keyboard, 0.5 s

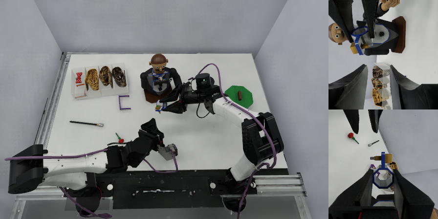R 19 769 471, -93 35 11, -28 -87 41, 36. L -20 778 379, 55 25 80, 10 93 -36, 33. Camera 962, 2 87 50, 100 -3 0

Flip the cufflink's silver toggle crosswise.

R> d1 s1 x36 L> r1 w7 k6 q5 l19 z8
